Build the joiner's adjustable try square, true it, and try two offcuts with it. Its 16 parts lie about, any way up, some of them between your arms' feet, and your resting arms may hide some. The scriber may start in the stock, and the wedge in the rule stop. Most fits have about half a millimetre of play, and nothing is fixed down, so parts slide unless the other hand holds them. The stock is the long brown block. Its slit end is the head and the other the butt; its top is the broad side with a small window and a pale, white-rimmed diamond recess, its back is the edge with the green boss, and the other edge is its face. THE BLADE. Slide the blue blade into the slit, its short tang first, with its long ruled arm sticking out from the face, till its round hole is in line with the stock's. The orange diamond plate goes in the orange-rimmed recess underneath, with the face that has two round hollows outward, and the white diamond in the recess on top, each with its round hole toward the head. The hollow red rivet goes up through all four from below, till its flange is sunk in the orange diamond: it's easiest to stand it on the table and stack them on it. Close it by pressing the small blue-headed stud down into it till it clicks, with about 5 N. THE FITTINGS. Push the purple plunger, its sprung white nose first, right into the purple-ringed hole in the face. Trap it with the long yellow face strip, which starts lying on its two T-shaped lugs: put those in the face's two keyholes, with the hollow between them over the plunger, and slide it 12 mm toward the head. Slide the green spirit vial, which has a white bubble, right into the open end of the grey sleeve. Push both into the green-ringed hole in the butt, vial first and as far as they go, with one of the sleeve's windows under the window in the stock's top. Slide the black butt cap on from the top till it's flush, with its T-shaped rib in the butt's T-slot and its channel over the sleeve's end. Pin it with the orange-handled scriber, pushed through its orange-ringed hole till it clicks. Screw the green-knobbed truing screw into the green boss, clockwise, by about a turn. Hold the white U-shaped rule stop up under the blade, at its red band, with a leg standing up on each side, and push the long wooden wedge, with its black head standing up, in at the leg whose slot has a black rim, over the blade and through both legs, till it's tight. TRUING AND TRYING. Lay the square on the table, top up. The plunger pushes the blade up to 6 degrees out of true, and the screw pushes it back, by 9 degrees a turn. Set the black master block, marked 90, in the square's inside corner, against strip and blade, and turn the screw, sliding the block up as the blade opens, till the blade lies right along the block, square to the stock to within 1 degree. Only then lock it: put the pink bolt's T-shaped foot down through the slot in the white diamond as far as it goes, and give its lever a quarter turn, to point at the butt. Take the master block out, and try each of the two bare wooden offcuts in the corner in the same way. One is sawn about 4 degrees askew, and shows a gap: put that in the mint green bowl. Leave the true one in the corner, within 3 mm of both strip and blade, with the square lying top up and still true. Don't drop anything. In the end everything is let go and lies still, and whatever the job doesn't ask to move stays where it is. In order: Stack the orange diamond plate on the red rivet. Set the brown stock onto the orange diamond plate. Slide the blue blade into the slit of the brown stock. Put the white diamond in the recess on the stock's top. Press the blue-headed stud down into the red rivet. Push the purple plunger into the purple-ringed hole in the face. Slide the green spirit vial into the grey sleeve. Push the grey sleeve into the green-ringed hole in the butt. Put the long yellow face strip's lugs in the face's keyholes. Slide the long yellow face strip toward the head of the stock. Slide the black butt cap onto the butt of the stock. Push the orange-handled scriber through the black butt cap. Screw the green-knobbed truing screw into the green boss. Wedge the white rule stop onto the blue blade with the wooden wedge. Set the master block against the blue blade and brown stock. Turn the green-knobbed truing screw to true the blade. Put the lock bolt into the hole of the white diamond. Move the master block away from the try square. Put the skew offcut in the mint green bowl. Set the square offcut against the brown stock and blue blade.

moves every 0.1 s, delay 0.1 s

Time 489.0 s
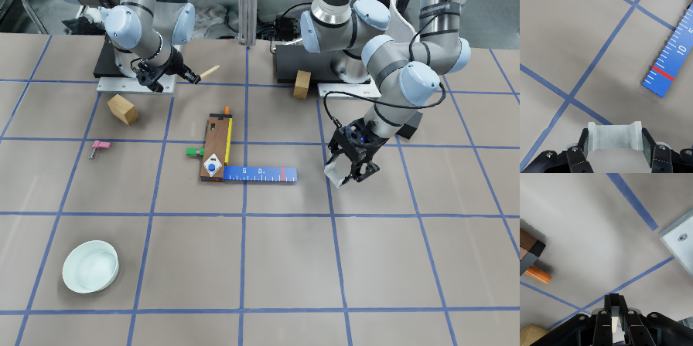C560 R457682439537585538428501569012 L556682357470595489448493585061

L476490510496523507490
L481491508497518506490
L487493505497513504490
L492495503498508503490
